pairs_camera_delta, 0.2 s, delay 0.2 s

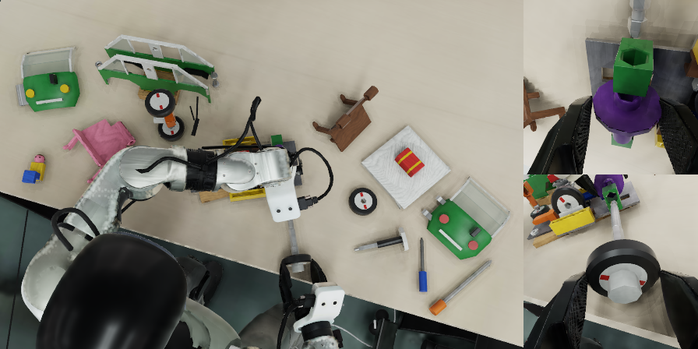R 62 161 889, -21 -82 53, 93 0 36, 51. L 36 -10 930, 15 1 99, -97 20 14, 45. Camera 928, 0 -30 -95

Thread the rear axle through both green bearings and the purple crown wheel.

R: position x=+0 y=+0 z=+0 rotation rx=+0.0 ry=+0.0 rz=+0.0 grip=-41 | L: position x=+0 y=+1 z=+3 rotation rx=+0.0 ry=+0.0 rz=+0.1 grip=-45
